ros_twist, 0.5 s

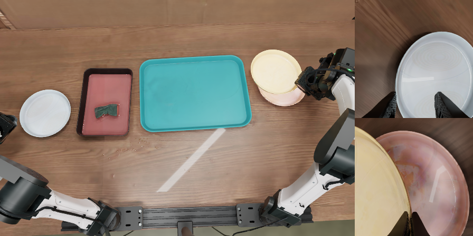R 434 -405 83, 46 11 -88, -52 -77 -37, 3. L 307 579 106, 57 6 -82, 60 -70 37, 35. Camera 30 38 907, 33 -1 -94, -3 -100 0

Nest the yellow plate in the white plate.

right_twist: {linear: {x: -0.033, y: -0.053, z: -0.019}, angular: {x: 0.00, y: 0.00, z: 0.00}}
right_gripper: {position: 0.000}
left_twist: {linear: {x: 0.000, y: 0.000, z: 0.000}, angular: {x: 0.00, y: 0.00, z: 0.00}}
left_gripper: {position: 0.035}
